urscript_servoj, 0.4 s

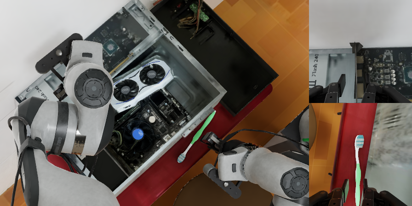R joints -13 -33 114 -170 70 183 -66, 199 -61 61, 53 9 -84, 83 16 53, 29. L joints 8 4 -34 -133 29 155 -49, 552 97 210, 42 -1 -91, -2 -100 1, 40. Camera 209 137 1250, 15 -13 -98, -67 -74 0
servoj([-0.2193, -0.5679, 1.9926, -2.9650, 1.2168, 3.1878, -1.1535]) # right
rq_move(171) # right
servoj([0.1363, 0.0645, -0.5858, -2.3136, 0.5074, 2.7069, -0.8564]) # left
rq_move(141) # left

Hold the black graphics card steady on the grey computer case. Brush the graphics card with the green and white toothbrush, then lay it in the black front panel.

servoj([-0.4618, -0.5012, 2.1684, -2.8923, 1.3998, 3.2774, -1.3849]) # right
rq_move(170) # right
servoj([0.1287, 0.0908, -0.5867, -2.2900, 0.5655, 2.6829, -0.9496]) # left
rq_move(169) # left
